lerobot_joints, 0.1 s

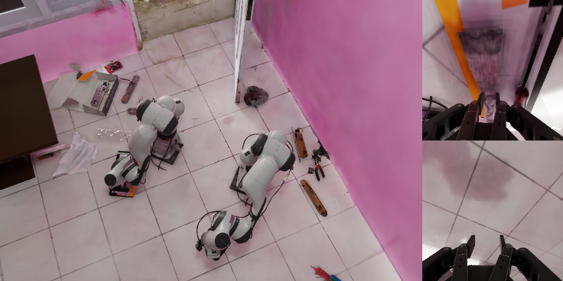R joints -124 19 -64 -117 -4 122 -79, -553 -188 244, 9 33 -94, -96 27 0, 50. L joints 47 -25 125 -143 11 131 -35, -327 418 51, 45 13 -88, -27 96 1, 26. Camera -909 -379 2214, 41 17 -90, 39 -92 1
{"right_j1.pos": -123.6, "right_j2.pos": 18.7, "right_j3.pos": -63.6, "right_j4.pos": -116.6, "right_j5.pos": -4.3, "right_j6.pos": 121.8, "right_j7.pos": -79.1, "right_grip.pos": 56, "left_j1.pos": 46.9, "left_j2.pos": -24.9, "left_j3.pos": 124.9, "left_j4.pos": -143.1, "left_j5.pos": 10.9, "left_j6.pos": 131.0, "left_j7.pos": -35.3, "left_grip.pos": 29}

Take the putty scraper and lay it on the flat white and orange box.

{"right_j1.pos": -123.6, "right_j2.pos": 18.7, "right_j3.pos": -63.6, "right_j4.pos": -116.6, "right_j5.pos": -4.3, "right_j6.pos": 121.8, "right_j7.pos": -79.1, "right_grip.pos": 56, "left_j1.pos": 44.2, "left_j2.pos": -27.3, "left_j3.pos": 127.6, "left_j4.pos": -141.5, "left_j5.pos": 13.5, "left_j6.pos": 131.2, "left_j7.pos": -36.5, "left_grip.pos": 0}
